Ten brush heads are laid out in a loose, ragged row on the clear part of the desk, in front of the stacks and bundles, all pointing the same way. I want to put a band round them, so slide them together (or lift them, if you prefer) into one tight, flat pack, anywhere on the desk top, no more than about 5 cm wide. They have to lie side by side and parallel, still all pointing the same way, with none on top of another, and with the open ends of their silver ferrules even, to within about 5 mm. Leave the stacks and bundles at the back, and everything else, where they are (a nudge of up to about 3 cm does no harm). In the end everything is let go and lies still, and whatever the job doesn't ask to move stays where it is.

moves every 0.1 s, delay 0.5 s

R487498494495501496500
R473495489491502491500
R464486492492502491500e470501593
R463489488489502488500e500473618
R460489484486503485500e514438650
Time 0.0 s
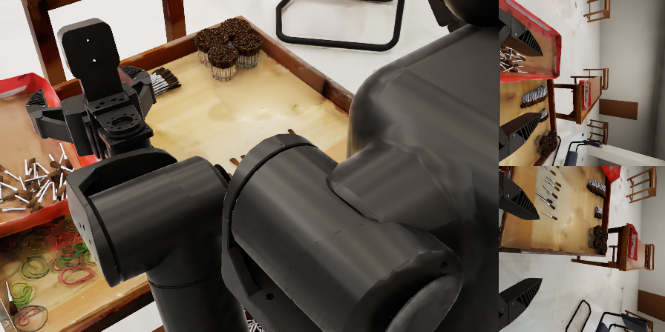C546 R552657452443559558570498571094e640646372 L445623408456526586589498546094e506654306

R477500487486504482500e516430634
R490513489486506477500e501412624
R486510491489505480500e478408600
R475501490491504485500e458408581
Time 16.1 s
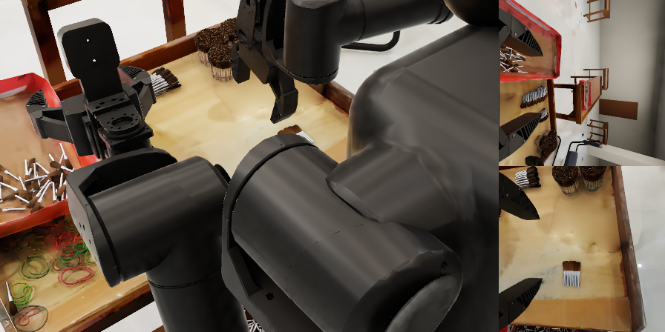C546 R503671451490598514557518420094e582607442 L445623408456526586589498546094e506654306

hold
hold
hold
hold
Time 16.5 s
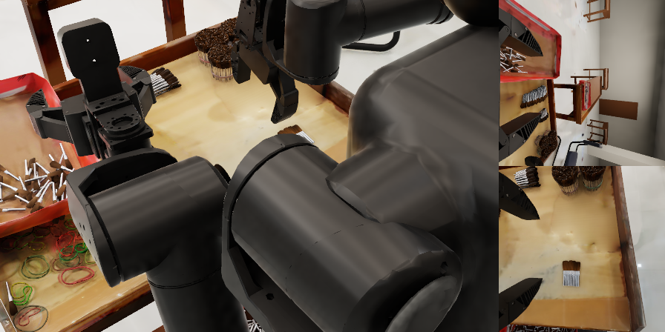C546 R503672451490598514557517420094e582607442 L445623408456526586589498546094e506654306

hold
hold
hold
hold
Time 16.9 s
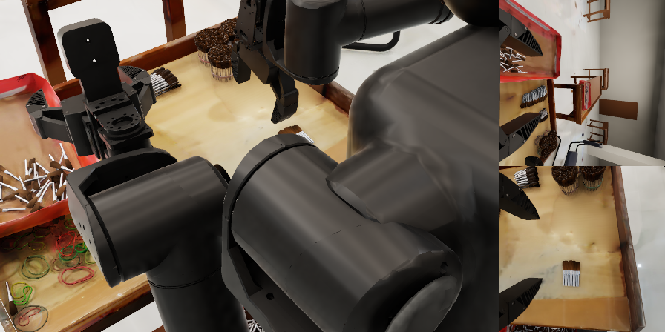C546 R503672451490598514557517420094e582607442 L445623408456526586589498546094e506654306

done
